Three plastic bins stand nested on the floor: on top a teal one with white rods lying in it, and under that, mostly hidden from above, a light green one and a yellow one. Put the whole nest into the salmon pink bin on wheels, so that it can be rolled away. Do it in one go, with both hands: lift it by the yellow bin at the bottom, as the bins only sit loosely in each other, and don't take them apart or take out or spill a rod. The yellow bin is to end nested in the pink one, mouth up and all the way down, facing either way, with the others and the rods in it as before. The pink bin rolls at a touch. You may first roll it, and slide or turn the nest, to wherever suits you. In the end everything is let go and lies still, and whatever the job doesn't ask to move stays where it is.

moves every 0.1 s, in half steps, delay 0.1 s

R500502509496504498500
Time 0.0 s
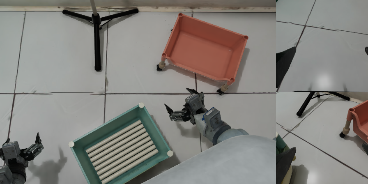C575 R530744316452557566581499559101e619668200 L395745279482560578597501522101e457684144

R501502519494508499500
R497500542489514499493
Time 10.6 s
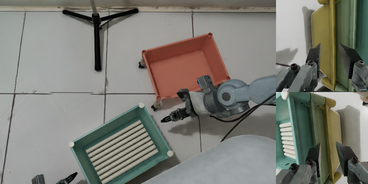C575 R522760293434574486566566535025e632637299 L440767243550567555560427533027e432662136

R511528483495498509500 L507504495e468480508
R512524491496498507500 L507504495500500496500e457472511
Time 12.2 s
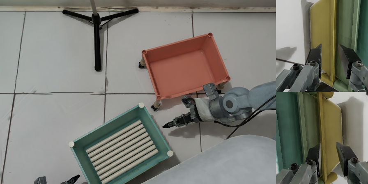C575 R523767290427565482558574533025e630643299 L442767242553565554558425534025e419654140

hold
hold
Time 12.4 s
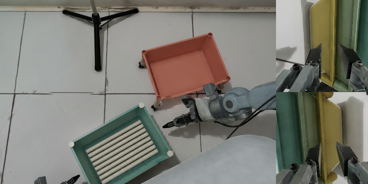C575 R524767290427565482558574533025e630643299 L442767242553565554558425534025e419654140

R486506492 L512506507
R474512486 L525512514
R468514480500498500500 L536514518e493510512
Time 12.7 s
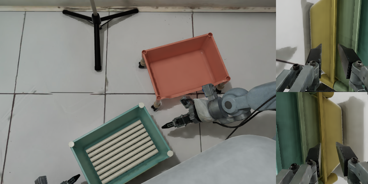C575 R521768288426565482558574534025e628645300 L444769244552565555558426534025e419655140

R470514484 L532514516e487504516
R481508489 L521508507
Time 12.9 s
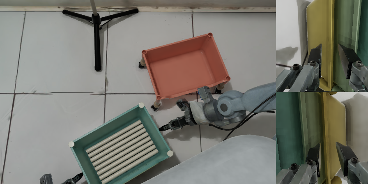C575 R518770286427566482558574534025e627647300 L447770245552565555558426534025e418656142

R488510493 L515510506
R489514494 L513514509
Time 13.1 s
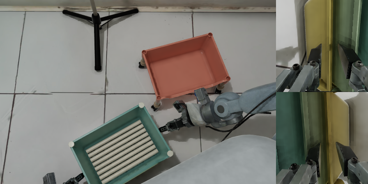C575 R516771286427566482558574534025e626649301 L448771246553565555558425534025e418657142

R489514494 L512514507e488502514
R493510496498500499495 L510512503500498500495e481494514
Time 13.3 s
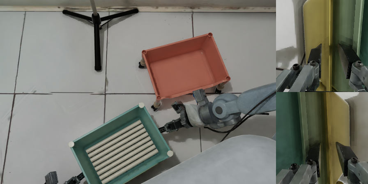C575 R515772285427566482558574534025e625650301 L449773247552565555558426534025e418657143

R489508494497500501495 L514508503
R490506492 L515508502
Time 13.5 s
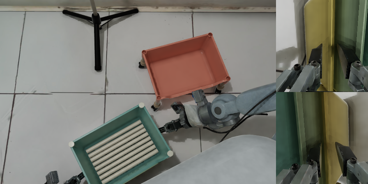C575 R515773285427566482558574534021e624651301 L450774247552566555558426534021e416657144

R487502491499500502492 L515502506501500498492
R483496489499500502493 L518498508501502498493e491500509
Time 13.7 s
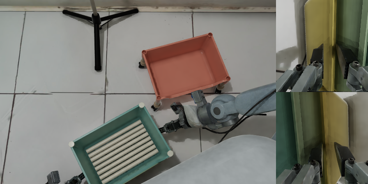C575 R514774285427566482558574534018e624652301 L450774247551566555558426534018e416657145

R483494489499498502495 L518496508e487496511
R487496491500498500486 L515498506501500498486
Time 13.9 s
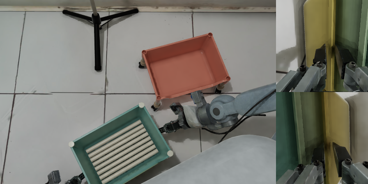C575 R514774285427566482558574534013e624652301 L450774248552566554558426534013e415657146

R489496491500498500487 L514496503501500498487
R492498493500498500492 L511498501501500498493
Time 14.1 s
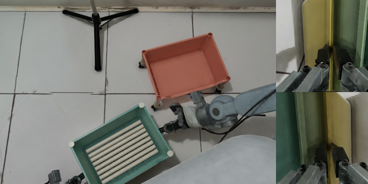C575 R514773285427566482558574534008e624652301 L451774248552566555558426534009e415657146

R497496494500498500492 L509496500501500498493
R495496493499500502492 L510496499501500498493
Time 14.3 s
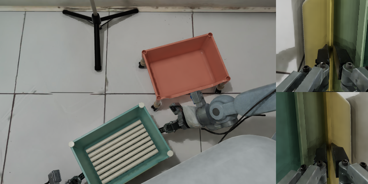C575 R514773285427566482558574534008e624652301 L451774248552566555558426534009e415657146

R495496493 L511496501
R495496493 L511496501
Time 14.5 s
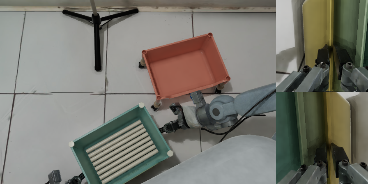C575 R514773285427566482558574534008e624652301 L451774248551566555558426534009e415657146

R495496493 L509496500
R495496493 L509496500
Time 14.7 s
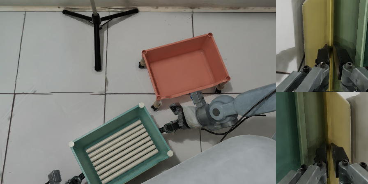C575 R514773285427566482558574534008e624652301 L451774248551566555558426534009e415657146

R495496493 L511496501
R495496493 L511496501
R495496493 L509496500
R495496493 L509496500
R495496493 L511496501
R495496493 L511496501
R495496493 L509496500
R495496493 L509496500
R495496493 L511496501
R493486492 L512488502
R491478491 L512478502
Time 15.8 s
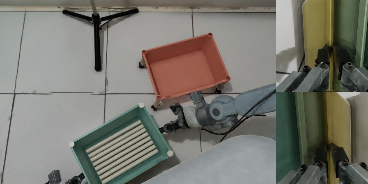C575 R514773284427566482558574534008e624652301 L451774248551566554559427534009e415656145

R490452492 L512452502
R487428499 L509428509
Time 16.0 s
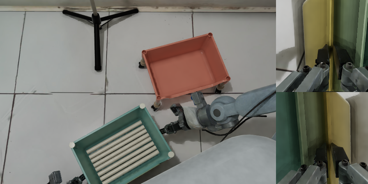C575 R515771283428567482559573534008e626649301 L452771246552567553558427535009e413653145

R486408504 L509410516
R489398508 L513402518e452414512
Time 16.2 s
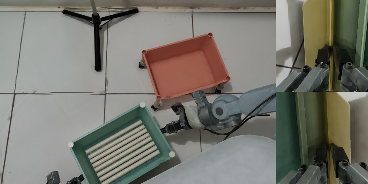C575 R514763283428566482559573534008e629644300 L452763247551567554558427536009e409646145

R498394515 L520398529e452416521
R505396523501500503493 L527398538503504499493
